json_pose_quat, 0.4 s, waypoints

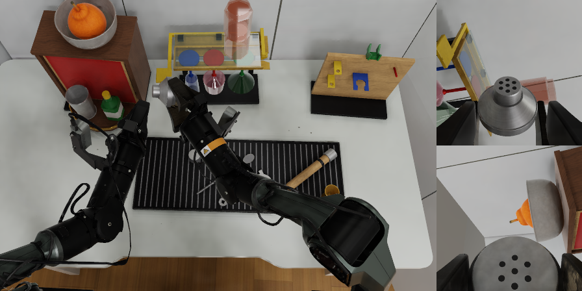R 411 54 297, 82 57 10, -5 24 -97, 60. L 353 112 316, 97 -23 -9, 3 -23 97, 47. Camera -2 -38 1001, 39 0 -92, 0 -100 0
{"right": {"position": [0.411, 0.054, 0.297], "rotation": [0.692, -0.555, 0.377, -0.266], "gripper": 0.060}, "left": {"position": [0.353, 0.112, 0.316], "rotation": [0.481, 0.626, 0.391, 0.473], "gripper": 0.047}}

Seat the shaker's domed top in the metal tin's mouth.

{"right": {"gripper": 0.050}, "left": {"position": [0.385, 0.103, 0.311], "rotation": [0.477, 0.627, 0.392, 0.474], "gripper": 0.046}}
